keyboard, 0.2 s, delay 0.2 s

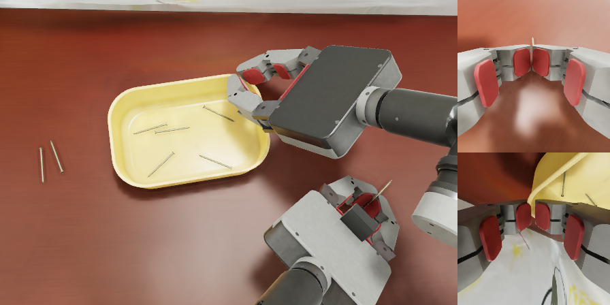R 39 712 322, -55 71 44, -63 0 -78, 9. L 254 747 134, 53 71 47, 66 1 -76, 6. Camera 769, 3 96 27, 100 -3 0

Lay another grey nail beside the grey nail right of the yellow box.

L> a39 r17 w4 k2 q4 j1 z3
